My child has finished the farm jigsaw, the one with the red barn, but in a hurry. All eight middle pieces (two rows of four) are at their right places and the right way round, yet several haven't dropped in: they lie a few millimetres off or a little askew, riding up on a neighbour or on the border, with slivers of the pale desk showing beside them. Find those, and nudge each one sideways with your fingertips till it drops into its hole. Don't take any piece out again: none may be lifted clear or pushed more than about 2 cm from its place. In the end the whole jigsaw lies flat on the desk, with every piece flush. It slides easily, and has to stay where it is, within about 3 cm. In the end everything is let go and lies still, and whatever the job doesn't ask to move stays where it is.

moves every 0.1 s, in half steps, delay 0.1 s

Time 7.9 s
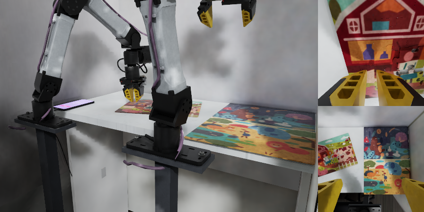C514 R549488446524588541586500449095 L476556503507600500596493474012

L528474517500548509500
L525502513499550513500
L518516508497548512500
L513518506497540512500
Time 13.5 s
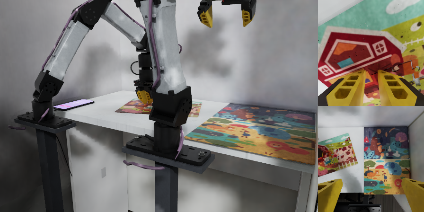C514 R549488446524588541586500449095 L487562507504600498582496442024

L497514497
L497484497
L497454497
L497448486500516504490
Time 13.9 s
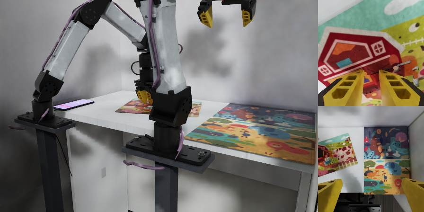C514 R549488446524588541586500449095 L488561508504600499582496443024

L493450471500530504490
L487460455502544505487
L487458451503552503492
L486452452507556499500
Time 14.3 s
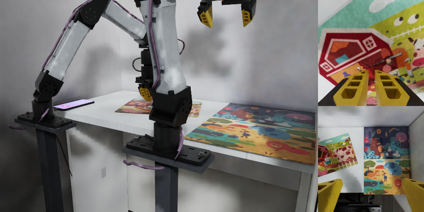C514 R549488446524588541586500449095 L489558504502600499572498431004

L487448455508556497500
L487450455509556495500
L491454457509556495500
L493458456510558493500
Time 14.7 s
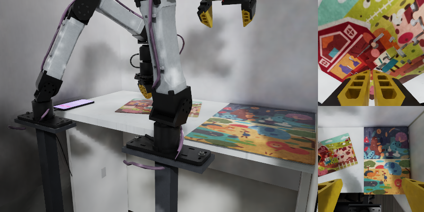C514 R549488446524588541586500449095 L488554498502600501554499416004

L495458456511558494500
L497460457512558492500
L498460460513556490500
L498470460510556491500
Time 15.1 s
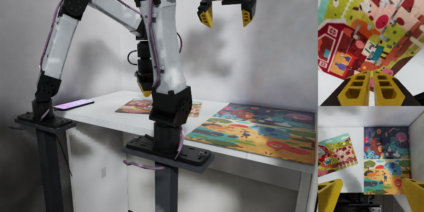C514 R549488446524588541586500449095 L486551490504600503526502404004

L499478462510556491500
L497500462508556497500
L496514463506554501500
L497510472504542500500
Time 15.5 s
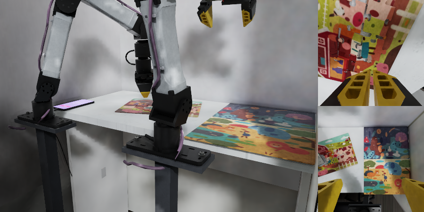C514 R549488446524588541586500449095 L486552484505600505500505400004

L498510480504536500500
L499512487504532500500
L497514486503530499500
L497516486502526501500
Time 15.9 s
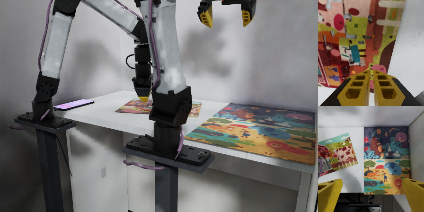C514 R549488446524588541586500449095 L486555481504600505485506401004

L495514487502522501500
L497514488499516502500
L496518489499510502500
L495520491499506502500
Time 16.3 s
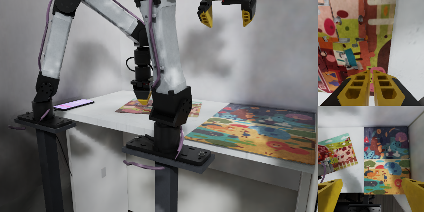C514 R549488446524588541586500449095 L486557481505600506478507403004

L493518490498506504500
L492512492
L494506493
L494504493
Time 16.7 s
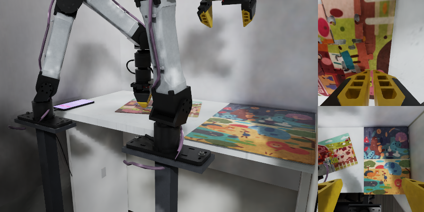C514 R549488446524588541586500449095 L485559480504600506477506403004

L494502493
L494502493
L494502493
L494502493
L494502493
L494502493
L494502493
L494502493
L495502496
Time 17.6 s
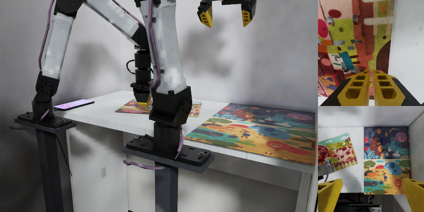C514 R549488446524588541586500449095 L485559480503600506475506403004

hold
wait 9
L515482520496484498500
L529468539495468498500
L548462560493454497500
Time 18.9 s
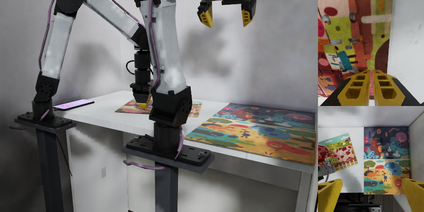C514 R549488446524588541586500449095 L486559480503600506476506403004

L549470572490446498500
L526490551488456503500
L516504538486460507500
L513508530484464506500
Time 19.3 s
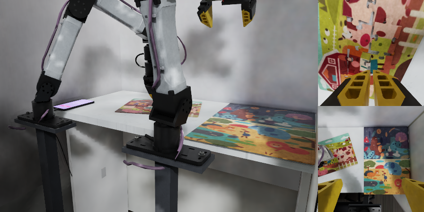C514 R549488446524588541586500449095 L495554491505600506499506400004

L520508535486466503500
L518508534488470501500
L511512525488468501500
L510516517488470501500
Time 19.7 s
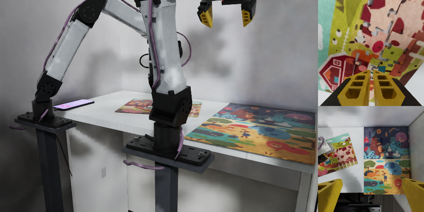C514 R549488446524588541586500449095 L498555496505600503513502401004

L505518513488470501500
L507518514490472502500
L507514514491474500500
L506516511493480501500
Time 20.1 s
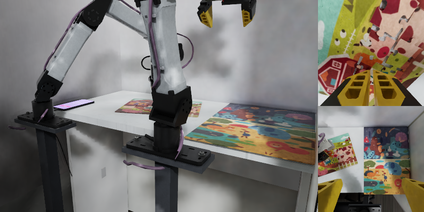C514 R549488446524588541586500449095 L499557497504600501522500402004

L502518510493486501500
L503516508496490500500
L503512508496492500500
L505508509496492498500
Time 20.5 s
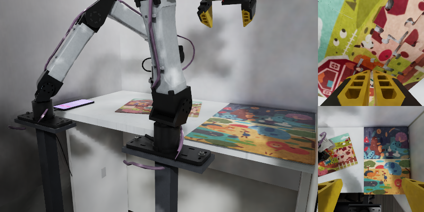C514 R549488446524588541586500449095 L499559498503600500526499404004

L505508509496492498500
L505508509496494498500
L503508508496494498500
L503508508496494498500
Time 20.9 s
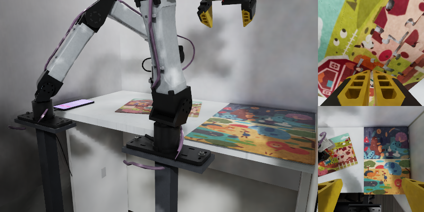C514 R549488446524588541586500449095 L499559498503600500527499404004

L503508508496494498500
L503508508496494498500
L501508507496494500500
L501508507496494500500
L502506505
L506504507
L506502507
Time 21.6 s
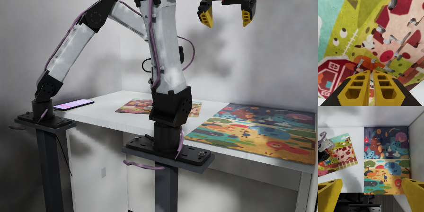C514 R549488446524588541586500449095 L499559498503600499528498404004

L506502507
L504502506
L504502506
L502502505
L503502503
L503502503
hold
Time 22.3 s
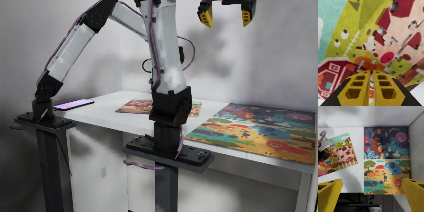C514 R549488446524588541586500449095 L500559498504600499529498404004

hold
hold
hold
hold
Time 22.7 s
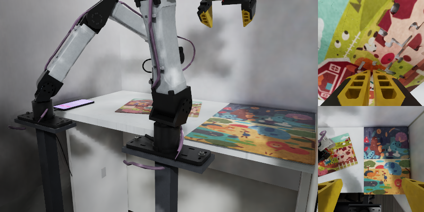C514 R549488446524588541586500449095 L500560499504600498530497405004

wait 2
L496508498
L495516498498500504500
L493526497497500507500
L491534496496500509500
L491528496497500507500
L493518497
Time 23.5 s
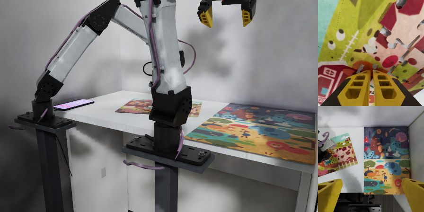C514 R549488446524588541586500449095 L499563498501600497530496405004

L493522497498502505500
L493522497498502505505
L493522497498502505506
L493522497498500505505
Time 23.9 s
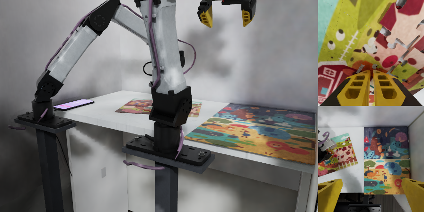C514 R549488446524588541586500449095 L500563498501600496530495405007

L492524499
L491522500
L491522500
L491522500
L491522500500502504505
L491522500500502504505
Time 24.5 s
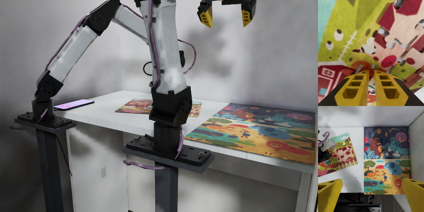C514 R549488446524588541586500449095 L500563498501600495530495405010

L491522500
L488522501501500507500
L487522501501500507500
L487522501501500507500
L488522501501502507505
L487522501501502507505
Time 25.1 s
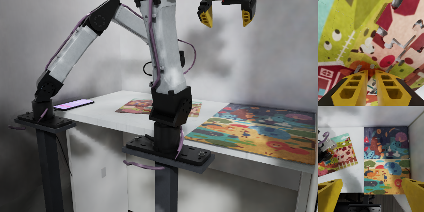C514 R549488446524588541586500449095 L500563497502600494530494405013

L486522503501502507500
L487522505503500508500
L487522505503500508500
L485522504503500508500
L489512506505502504500
L492504508505502502500
L490504507505500502500
L490504507505500502500
L490504507505500502500
L490504507505502502500
L490504507505502502500
L490504507505500502500
L490504507505500502500
L490504507505500502500
L490504507505502502500
L490504507505500502500
L490504507505500502500
L490504507505500502500
L490504507505502502500
L490508509507502505500
L487510510507500505500
L487514510508500508500
L484516511509500508500
L484516511508502508500
L484516511508502508500
L484516511508502508500
L484516511508500508500
L484516511508500508500
L484516511508500508500
L484516511508502508500
L484516511508502508500
L484516511508502508500
L484516511508500508500
L484516511508500508500
L484516511508500508500
L484516511508502508500
L484516511508502508500
L484516511508502508500
L486510511510500507500
L488504512511500505500
L488502512511500505500
L489498515511502505500
L489496515512502503500
L490494513512500503500
L489494515512500503500
L490494513512502503500
L490494513512502503500
L489494515512500503500
L490494513512500503500
L490494513512500503500
L490494513512502503500
L489494515512500503500
L489494515512500503500
L490494513512500503500
L490494513512500503500
L490494513512502503500
L490494513512502503500
L491492516512500503500
L491488516513500501500
L491486516513500501500
L493482516513500501500
L493480516513500499500
L495478517513500499500
L495474517514500497500
L495472517514500497500
L495472517514500497500
L495472515514500497500
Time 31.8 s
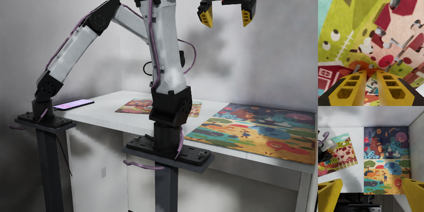C514 R549488446524588541586500449095 L500562497502600493530493405017

L495472515514500497500
L495472515512500497500
L495472515512500497500
L496472514512500497500
L496472514512500497500
L496472514512500497500
L496472514512500497500
L496472514512500497500
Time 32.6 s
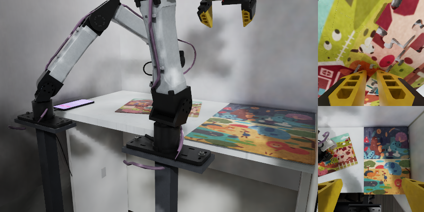C514 R549488446524588541586500449095 L500562498502600495530495405017

L500474511511500496500
L502474505506500496500
L504480502
L503488497
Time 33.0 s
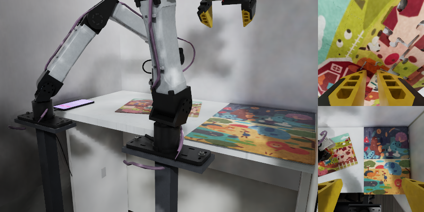C514 R549488446524588541586500449095 L499560500502600500530500405017

L504490495
L504490495
L504490495
L504490495
L503492497
L503494497
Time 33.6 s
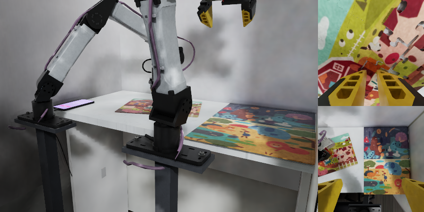C514 R549488446524588541586500449095 L499559500503600501530500405017

L502496496
L502498496
L502498496
L502498496
L502498496
L502498496
L502498496
L502498496
L503498497
L503498497
L503498499
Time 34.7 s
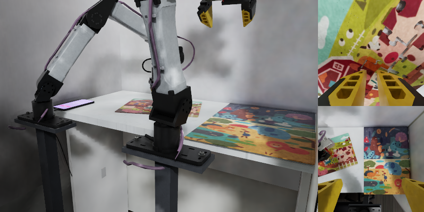C514 R549488446524588541586500449095 L499559500502600501530500405017

L504498500
L504498502
L497490501499486497494
L494484499499470497494
L487472499498456495492
L480468500498448495495
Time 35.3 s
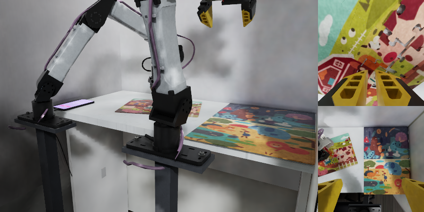C514 R549488446524588541586500449095 L499557500504600501537499407010

L472472499498444495500
L468478499497442497500
L468482499495440496500
L471482501496440494500
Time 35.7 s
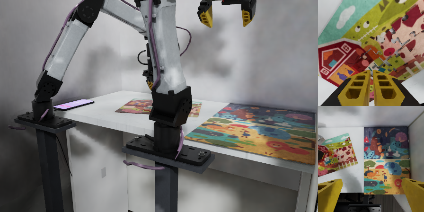C514 R549488446524588541586500449095 L497550499508600502559497419004

L472484503497440492500
L472486503497442492500
L472496503497442492500
L475506507496442494500
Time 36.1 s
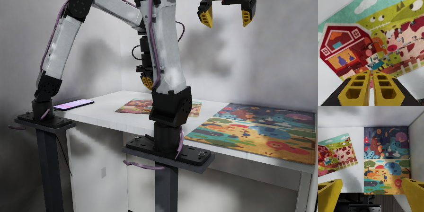C514 R549488446524588541586500449095 L491545498511599504581493442004

L476532505495440498500
L480550506493444501500
L485550504494456504500
L490546507496462505500
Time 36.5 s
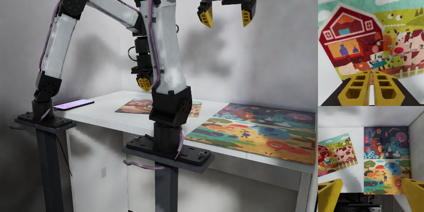C514 R549488446524588541586500449095 L488548497510599503592492463004

L494546508497466503500
L490552507496470505500
L487554505495474507500
L489548504495478507500
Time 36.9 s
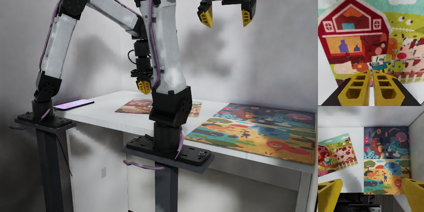C514 R549488446524588541586500449095 L487551497510599503597491479004

L491550505497486507500
L490552502496490509500
L488556501496494509500
L488558501495496511500
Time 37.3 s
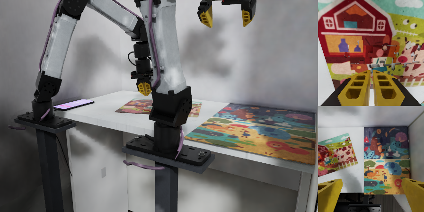C514 R549488446524588541586500449095 L487552498510599503598490484004

L488552501496498509500
L489544504496498509500
L489540504496500509500
L489538504496500509500
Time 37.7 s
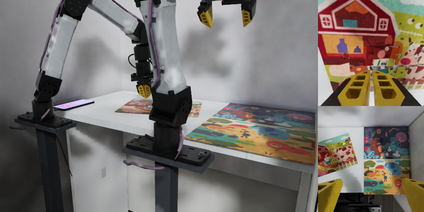C514 R549488446524588541586500449095 L487554497509600503598491485004

L490538502496500509500
L490536502499500508500
L490536502499500508500
L490536502499500508500
L490536502497500507500
L490536502497500507500
L490536502497500507500
L488536501499500508500
L488536501499500508500
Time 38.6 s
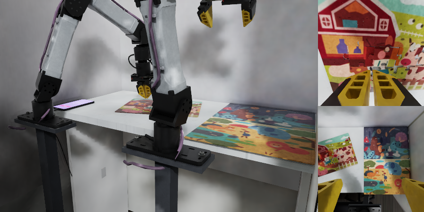C514 R549488446524588541586500449095 L487555498509600503598491485004

L488532501499500508500
L493526501497500507500
L493526501497500507500
L493526501498500505500
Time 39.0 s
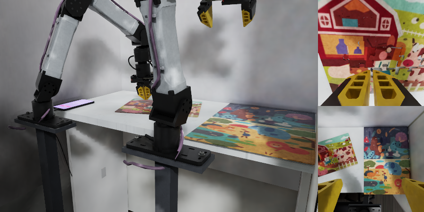C514 R549488446524588541586500449095 L487556497509600502599492485004

L494522504
L494520504
L492522503499500506500
L493522501499500506500
L493520501499500506500
L493520501
L495520502
L495520502
L495520502
L495520502
L493532501497500507500
L492544499495500511500
L486558496494500515500
L483564495491500516500
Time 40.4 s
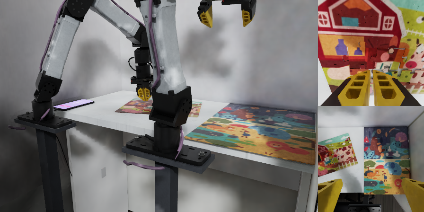C514 R549488446524588541586500449095 L486559497506600501599494485004

L485556495492500514500
L485550495494500513500
L488538497495500511506
L493534497496500509506
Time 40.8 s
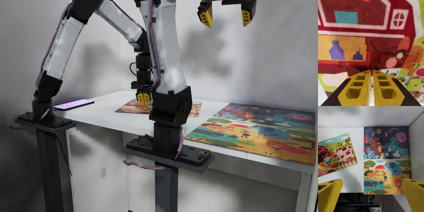C514 R549488446524588541586500449095 L486563497503600499599497486004

L495534496496500509507
L493534495497500512505
L495534496497500512507
L495534498497500512505
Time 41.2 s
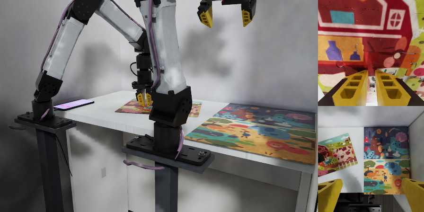C514 R549488446524588541586500449095 L487563497504600498599495486014

L492534499499500513500
L489534500499500513500
L490492502503500508500
L494452504504500506500
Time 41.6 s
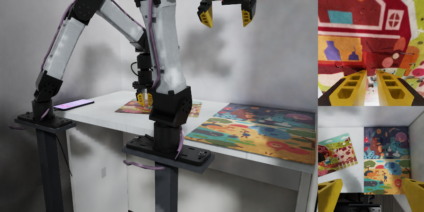C514 R549488446524588541586500449095 L487563497504600497599496486016

L495448498505516504494
L496450494507532503494
L493464486509546504493
L493476482508556506500
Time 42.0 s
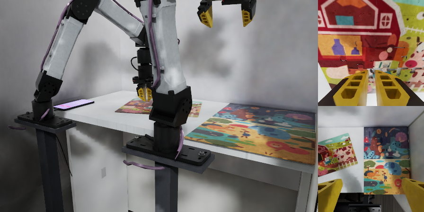C514 R549488446524588541586500449095 L487556496504600497597496478007

L495482481508560506500
L495482482508562506500
L495482482509562504500
L494482480509562504500
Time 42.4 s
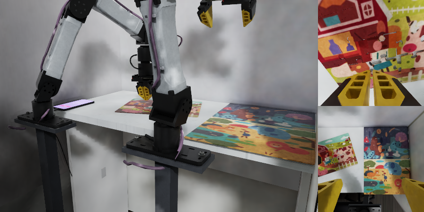C514 R549488446524588541586500449095 L487555493503600498588497453003

L494486480509562504500
L491490476509562504500
L489494475509562504500
L491492476511562505500
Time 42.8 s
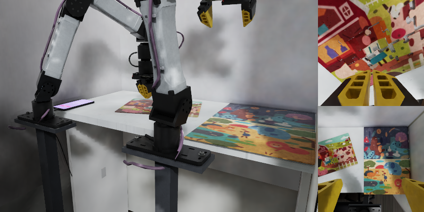C514 R549488446524588541586500449095 L487553490503600499572497430003

L494488478513562501500
L497488481513562499500
L497488481512562499500
L501490483512560497500
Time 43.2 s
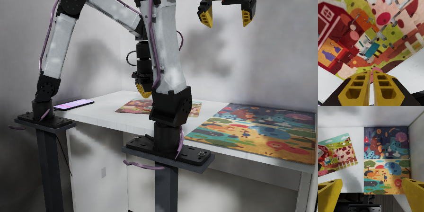C514 R549488446524588541586500449095 L486551486504600501550499413003

L503492484512560497500
L504492482514562497500
L505498483514562497500
L506502485514562497500
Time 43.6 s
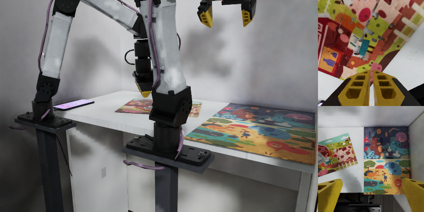C514 R549488446524588541586500449095 L486550483506600503528501404003

L504518486511562500500
L503528488509558504500
L503524493509546504500
L502526495507542503500
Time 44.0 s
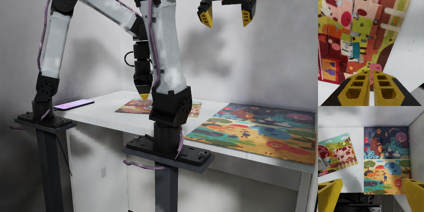C514 R549488446524588541586500449095 L486552480507600504499504400003

L502530496507538505500
L500534496507536505500
L500532496506532507500
L500534496504524506500
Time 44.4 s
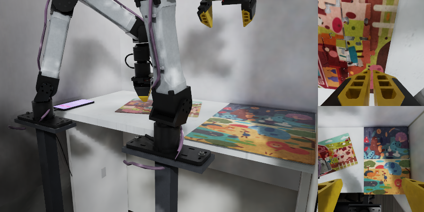C514 R549488446524588541586500449095 L486554480507600504484505401003

L499536497504516506500
L497540497501510507500
L497536497501508507500
L499530497502506505500
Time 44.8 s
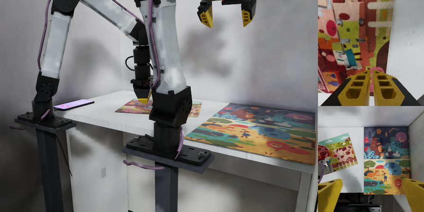C514 R549488446524588541586500449095 L486556480507600504480505402003

L497524497502506505500
L497522497502506505500
L497522497502506505500
L497522497502506505500
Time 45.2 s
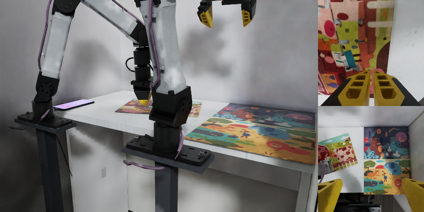C514 R549488446524588541586500449095 L486557480507600504479506402003

L497522497502506505500
L495522496502506505500
L495520496501504507500
L497518497502504505500
L498514499502504505500
L498512499
